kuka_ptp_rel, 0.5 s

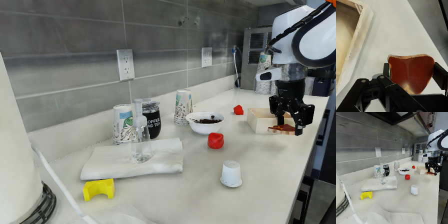R joints -6 -24 -13 -169 -25 142 -64, 291 -113 58, -7 -16 -98, -92 39 0, 65. Camera 71 535 314, 76 -57 -31, -61 -79 -4

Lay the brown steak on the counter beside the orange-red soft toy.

PTP_REL {A1 14.05, A2 -6.24, A3 6.61, A4 8.85, A5 8.05, A6 -14.78, A7 -4.86}
GRIP(25.3)
